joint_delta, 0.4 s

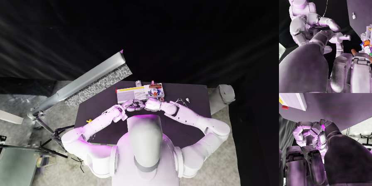R joints 75 -53 -1 111 -129 -15 9, 384 12 196, 29 52 -81, -39 -71 -59, 38, tips -47 -72 199, -46 -121 200, -26 -79 97, -5 -80 91, 14 -85 82. L joints 47 -57 21 109 -50 -6 -2, 382 19 191, -20 -96 -20, 91 -10 -41, 17, tips -40 89 190, -41 117 192, -22 83 95, -3 85 90, 15 90 78. Camera 7 29 1301, 40 1 -91, 1 -100 -1

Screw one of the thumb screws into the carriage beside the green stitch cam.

R507501492499503497498462t505490497i504512497r500500500 L500500500500500500500521t500500500i500500500m500500500
